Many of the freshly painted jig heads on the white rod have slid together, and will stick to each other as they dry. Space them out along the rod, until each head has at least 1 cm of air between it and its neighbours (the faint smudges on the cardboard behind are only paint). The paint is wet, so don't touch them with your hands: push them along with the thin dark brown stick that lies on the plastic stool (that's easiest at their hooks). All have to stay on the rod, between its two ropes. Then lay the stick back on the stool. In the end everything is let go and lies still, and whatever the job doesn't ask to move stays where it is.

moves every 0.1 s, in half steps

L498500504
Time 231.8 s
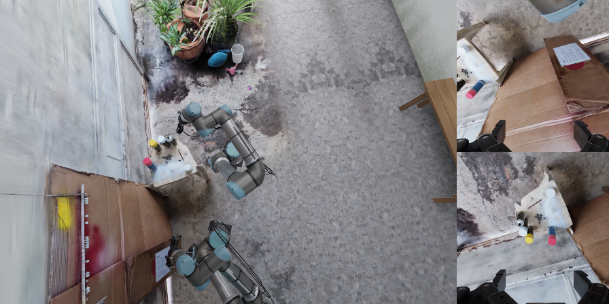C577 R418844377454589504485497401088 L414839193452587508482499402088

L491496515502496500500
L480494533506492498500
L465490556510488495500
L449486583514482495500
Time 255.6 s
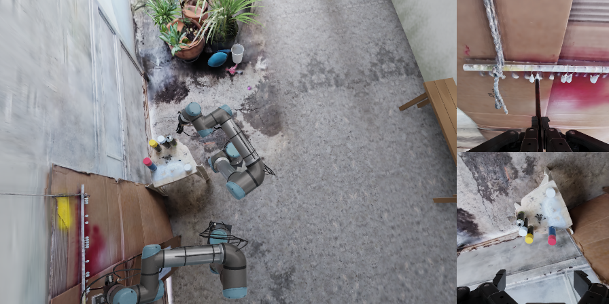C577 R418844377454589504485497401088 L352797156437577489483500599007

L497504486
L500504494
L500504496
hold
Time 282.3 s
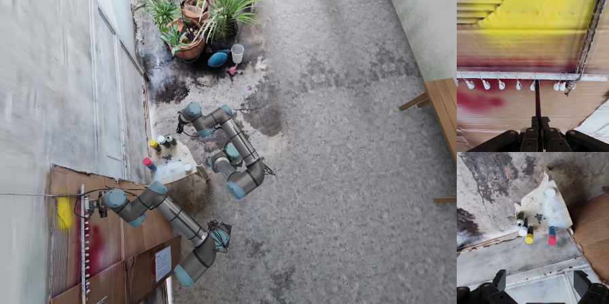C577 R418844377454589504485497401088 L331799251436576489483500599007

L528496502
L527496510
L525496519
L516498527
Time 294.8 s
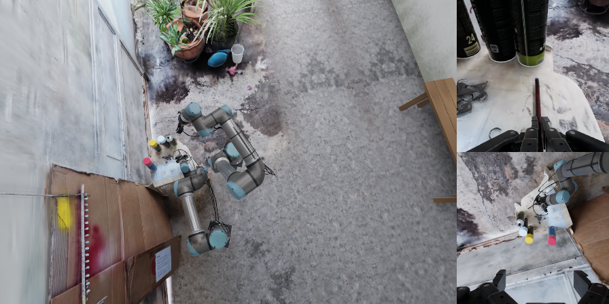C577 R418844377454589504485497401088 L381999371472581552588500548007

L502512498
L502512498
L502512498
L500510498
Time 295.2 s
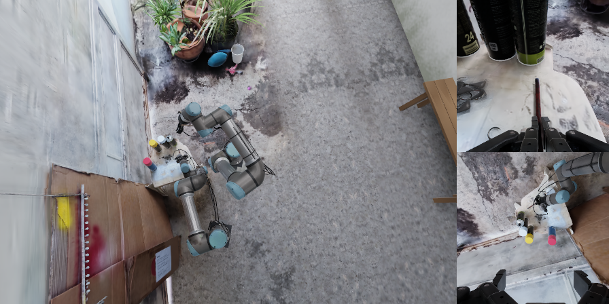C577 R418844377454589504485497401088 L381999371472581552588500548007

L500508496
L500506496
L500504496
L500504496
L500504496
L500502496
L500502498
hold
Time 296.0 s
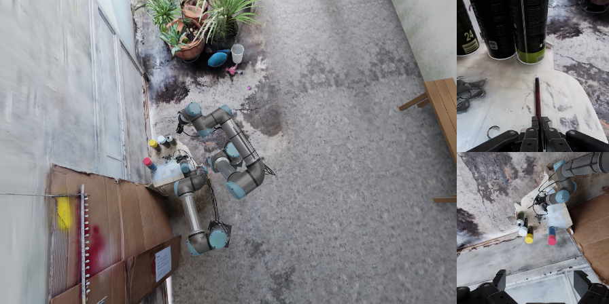C577 R418844377454589504485497401088 L381999371472581552588500548007

L500500498500500500514
L500500500500500500513
L500500500500500500515
L500498500500500500515
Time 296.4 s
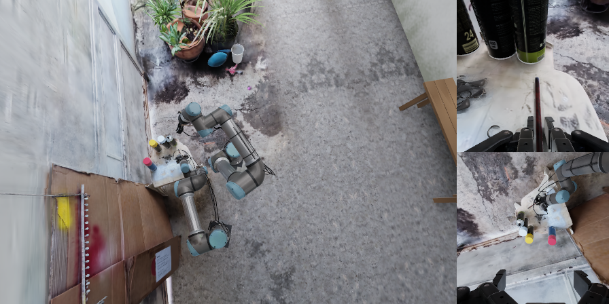C577 R418844377454589504485497401088 L381999370472581552588500548019

L500492500500500500508
L500484500500500500506
L500464500500500500528
L500444502500500500528
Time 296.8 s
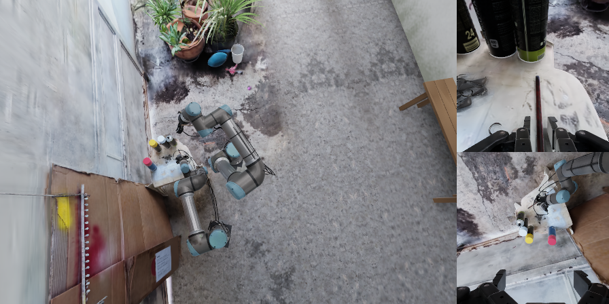C577 R418844377454589504485497401088 L381999369472581551588500548026

L498412506502500502540
L498388508502500502540
L498370508502500502540
L498360508502500502537
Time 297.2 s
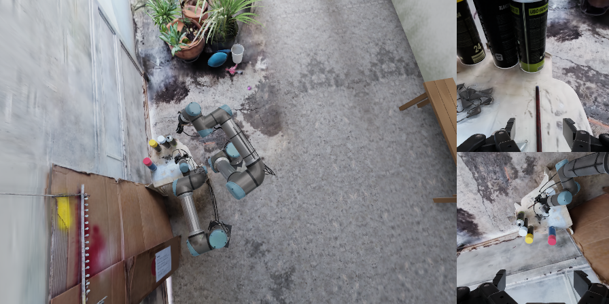C577 R418844377454589504485497401088 L381999369472581551588500548066

L500362508502500500523
L500368506502500500521
L500388506502500500506
L500406506
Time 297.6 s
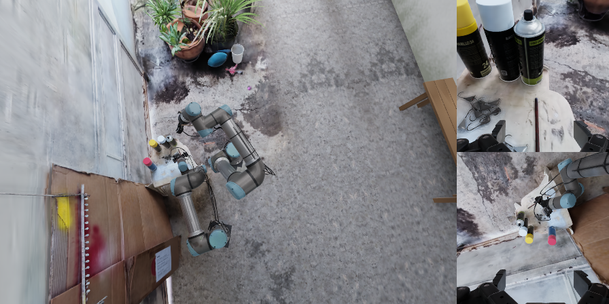C577 R418844377454589504485497401088 L381999370472581551588500548088

L500434506
L500456506
L500472506
L500482506
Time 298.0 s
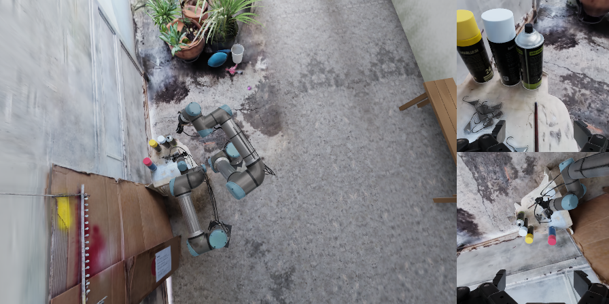C577 R418844377454589504485497401088 L381999370472581552588500548088

L500488506
L500494506
hold
hold
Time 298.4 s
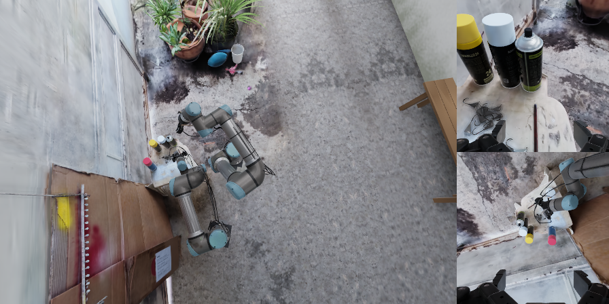C577 R418844377454589504485497401088 L381999370472581552588500548088

hold
hold
L500506498
L500506496
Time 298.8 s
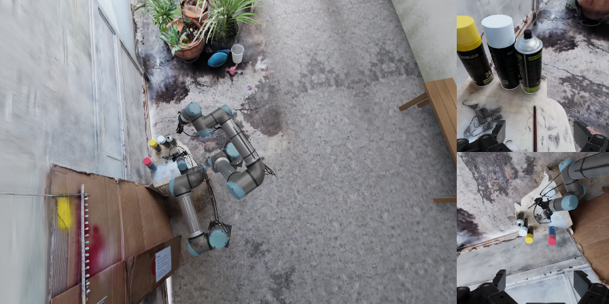C577 R418844377454589504485497401088 L381999371472580552588500548087

L502506496
L500504496
hold
hold
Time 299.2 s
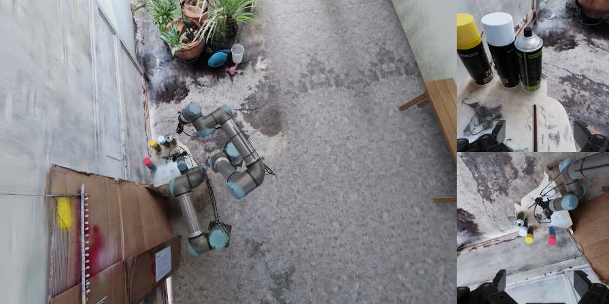C577 R418844377454589504485497401088 L381999371472581552588500548087

hold
hold
hold
hold
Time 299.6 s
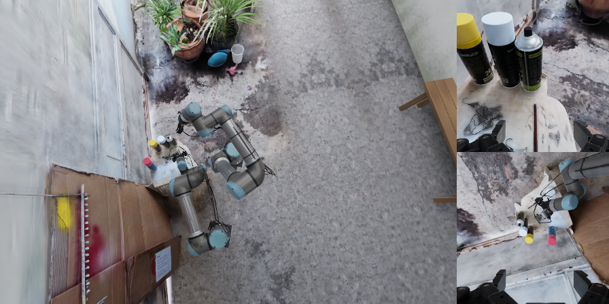C577 R418844377454589504485497401088 L381999370472581552588500548087

hold
hold
hold
hold
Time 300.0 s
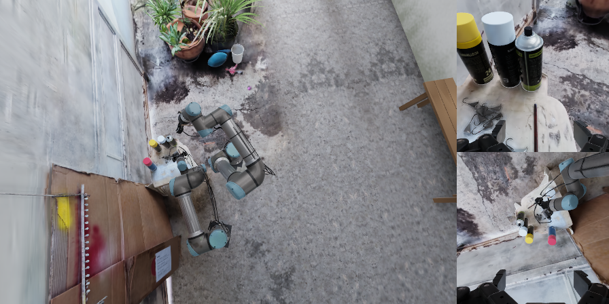C577 R418844377454589504485497401088 L381999370472581552588500548087

hold
hold
hold
hold
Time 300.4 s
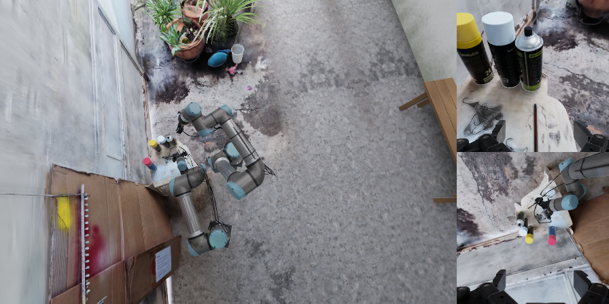C577 R418844377454589504485497401088 L381999370472581552588500548087

done
